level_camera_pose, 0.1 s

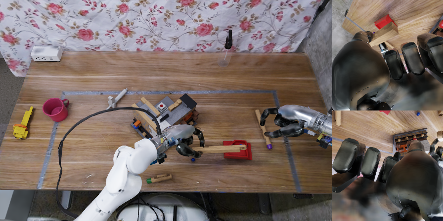R 327 760 357, -63 76 -13, 9 -10 -99, 26, tips 1 -153 238, 3 -187 239, 9 -150 145, 31 -152 139, 49 -153 126. L 125 840 311, 67 68 -31, 17 26 95, 15, tips -30 159 223, -30 185 222, -17 159 128, 3 163 122, 21 171 111. Camera 1041, 0 87 49, 100 0 0
R582690339437576487509490401026t500500500i500500500m500500500r500500500l500500500 L531710328567568469517526595015t500500500i500500500m500500500r500500500l500500500

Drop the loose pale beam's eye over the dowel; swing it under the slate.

R577690341429569484510488401028 L527705328573557462521534591000
